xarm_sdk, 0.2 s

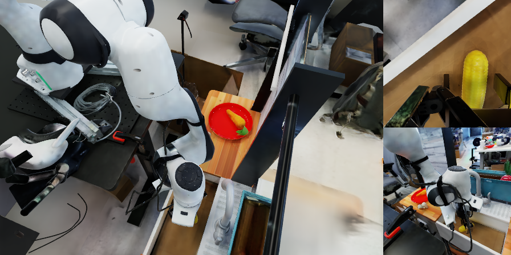R 539 -198 38, -2 -1 -100, 58 82 -2, 60. Camera 625 -376 914, -20 50 -84, 93 37 0
arm.set_servo_cartesian([539.1, -198.0, 38.5, -178.8, -0.5, 144.9])
arm.set_gripper_position(586)

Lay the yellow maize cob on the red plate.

arm.set_servo_cartesian([546.9, -197.3, 27.4, -179.9, -0.2, 143.8])
arm.set_gripper_position(507)
